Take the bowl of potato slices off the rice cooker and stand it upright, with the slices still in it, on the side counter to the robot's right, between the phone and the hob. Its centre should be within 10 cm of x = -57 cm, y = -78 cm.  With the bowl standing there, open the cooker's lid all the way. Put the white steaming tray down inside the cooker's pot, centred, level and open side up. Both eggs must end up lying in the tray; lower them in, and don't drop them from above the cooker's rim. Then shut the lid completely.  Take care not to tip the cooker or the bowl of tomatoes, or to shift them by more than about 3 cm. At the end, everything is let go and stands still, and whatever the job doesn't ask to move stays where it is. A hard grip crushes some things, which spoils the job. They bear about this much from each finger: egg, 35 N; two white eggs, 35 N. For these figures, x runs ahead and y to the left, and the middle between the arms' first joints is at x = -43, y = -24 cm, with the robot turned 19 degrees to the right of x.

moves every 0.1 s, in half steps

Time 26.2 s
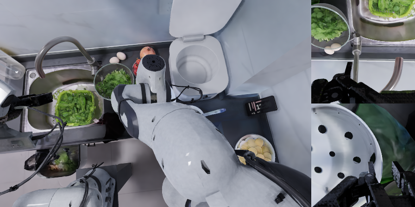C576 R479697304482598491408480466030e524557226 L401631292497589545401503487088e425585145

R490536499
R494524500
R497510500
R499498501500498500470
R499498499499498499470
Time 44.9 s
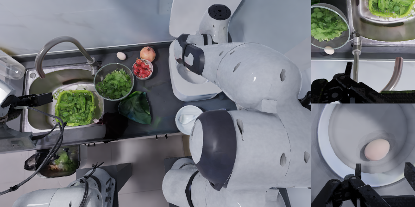C576 R547688357502600506403500525064e538563252 L401631292497589545401503487088e425585145

R473372489501498501500
R425420496
R384460497504496501500
R356496504504494501500
R366496505506494503500
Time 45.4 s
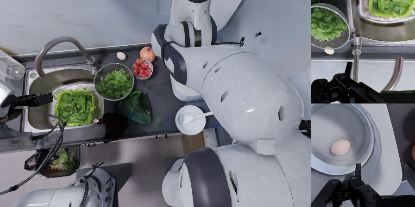C576 R521672356500600509402498520064e532559241 L401631292497589545401503487088e425585145

R373496506504496501500
R366496508506496500500
R363504513506494500500
R369508519506494500500
R373520530504496501500
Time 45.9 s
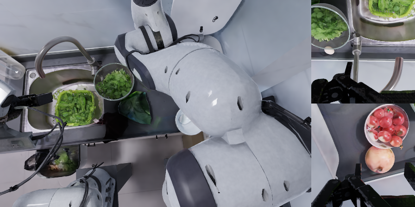C576 R487672358499599514401497515064e527562247 L401631292497589545401503487088e425585145

R371528537504496501500
R376542547504494501509
R382546552506494500509
R391558555506496500506
R398564553504496501500
